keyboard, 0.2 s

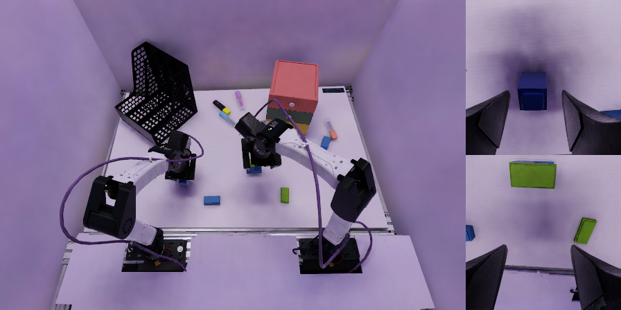R 76 803 440, -2 94 34, 100 0 7, 74. L -217 911 450, 4 94 34, 100 -1 -7, 60. Camera 952, -2 86 52, 100 2 0

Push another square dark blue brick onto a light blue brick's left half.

L> d1 w1 x1
